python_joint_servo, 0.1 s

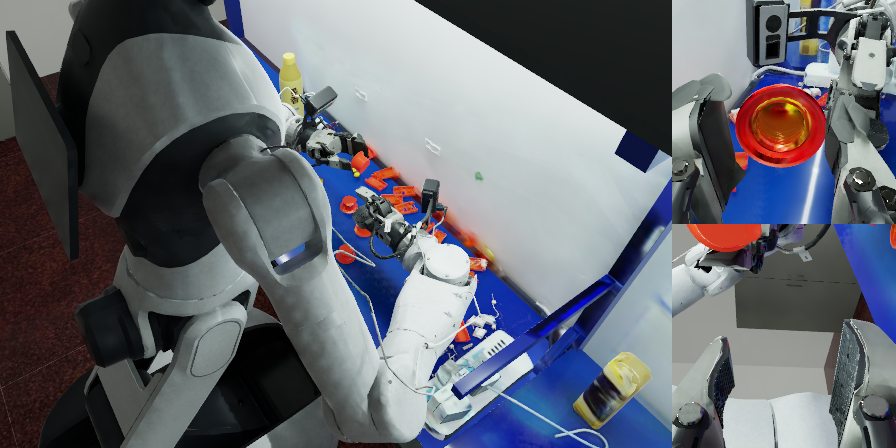R joints -77 -45 56 -96 34 -18 61, 290 -55 167, 0 100 -4, 11 -4 -99, 50. L joints 69 -46 -36 -95 66 -29 36, 329 19 205, 25 -95 17, -97 -25 0, 43. Camera -170 -635 941, 37 54 -75, 82 -57 0
right.servo_j([-1.351, -0.779, 0.983, -1.676, 0.592, -0.312, 1.060])
right.gripper.move(0.050)
left.servo_j([1.208, -0.810, -0.629, -1.661, 1.155, -0.503, 0.631])
left.gripper.move(0.043)

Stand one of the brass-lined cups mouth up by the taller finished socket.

right.servo_j([-1.411, -0.721, 0.997, -1.775, 0.489, -0.318, 1.021])
right.gripper.move(0.051)
left.gripper.move(0.022)
